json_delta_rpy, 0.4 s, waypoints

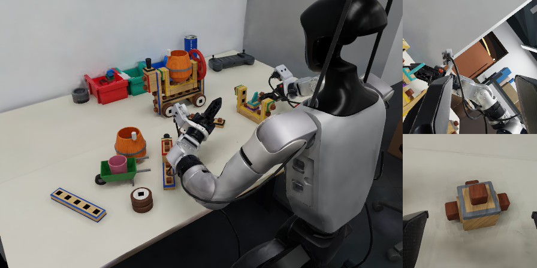R 420 -273 45, 86 12 -50, 13 -99 -1, 75. L 314 59 162, 34 -86 38, -62 10 78, 44. Camera -325 574 625, 67 -49 -57, -59 -81 0

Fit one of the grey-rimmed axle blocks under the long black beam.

{"right": {"position": {"x": 28.8, "y": 2.6, "z": -31.2}, "rotation": {"roll": 0.0, "pitch": 1.0, "yaw": -0.4}, "grip": 0.93}, "left": {"position": {"x": 0.0, "y": -0.1, "z": 0.0}, "grip": 0.55}}
